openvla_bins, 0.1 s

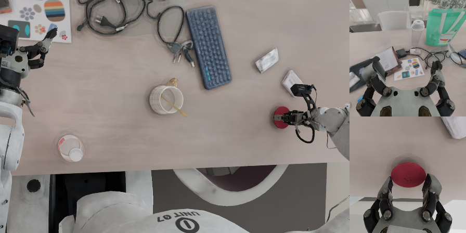R 419 4 1135, -42 -5 91, 91 -1 42, 81. L -299 -187 559, 7 -97 24, 90 16 40, 120. Camera 877, 42 5 -91

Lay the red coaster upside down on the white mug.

125 126 117 133 126 126 87 131 128 129 123 134 131 255
